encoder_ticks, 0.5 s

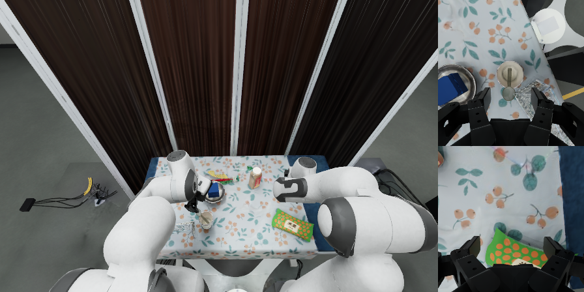R joints 26 -1 -30 -154 -1 153 -39, 411 -272 112, 0 0 -100, -15 -99 0, 85. L joints -4 -28 -3 -159 -15 126 71, 330 171 225, -9 -18 -98, -92 40 1, 55. Camera -100 64 1124, 66 2 -75, 2 -100 -1
2347,2035,1708,296,2039,3786,1602,85,1998,1728,2013,239,1875,3483,2853,55

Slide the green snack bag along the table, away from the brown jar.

2350,2033,1696,303,2038,3782,1623,85,2001,1730,2011,239,1862,3485,2865,55
